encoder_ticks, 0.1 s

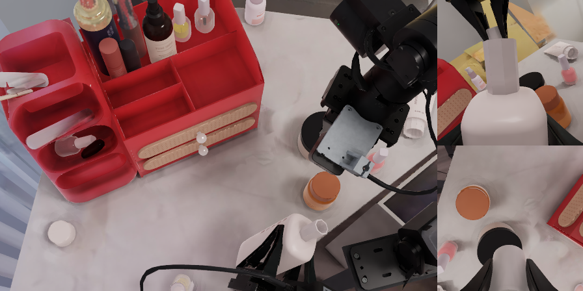R joints 23 71 70 -83 -14 -114, 173 -193 186, 1 26 -96, 67 71 20, 25. L joints -106 108 40 65 -70 26, 46 -98 150, 80 -59 -2, -53 -69 -49, 48. Camera -39 24 829, 34 -8 -94, -23 -97 0
2307,2853,2850,1101,1888,749,25,843,3278,2498,2787,1255,2343,48

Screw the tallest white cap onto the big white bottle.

2356,2804,2875,1074,1850,743,0,843,3278,2498,2787,1255,2343,5
